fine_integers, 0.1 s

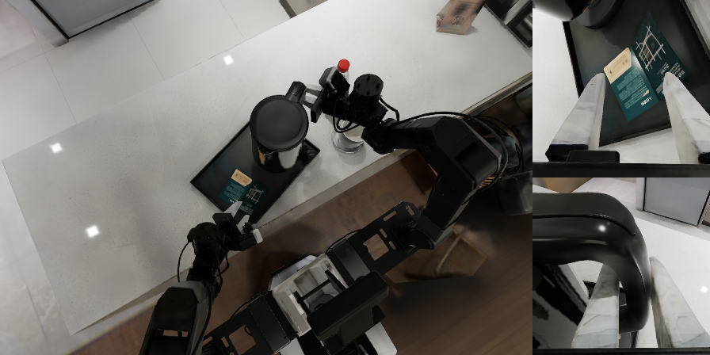R 471 -210 255, 83 52 -20, 52 -85 -5, 24. L 296 62 113, 42 -70 -57, -77 6 -64, 50. Camera 174 56 955, 20 -12 -97, -51 -86 0
47110,-21013,25492,-21090,-5471,-16934,2366,29639,6242,11250,15622,-22364,14256,4951

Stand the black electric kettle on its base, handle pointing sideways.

46548,-17922,25007,-20145,-7108,-15754,0,32707,6177,13484,15319,-20688,13898,4982
